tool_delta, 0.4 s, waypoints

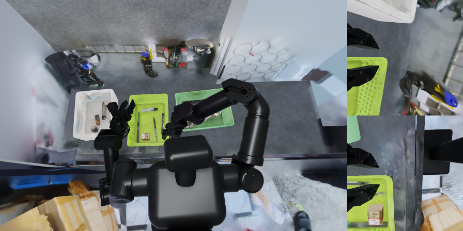R -47 1138 251, -23 97 -10, -97 -23 -4, 38. L -295 1137 481, 10 51 86, 97 -24 3, 38. Camera 1212, -1 95 32, 100 1 0

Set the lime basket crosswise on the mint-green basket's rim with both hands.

R498501518500500500499 L483502509500499500499
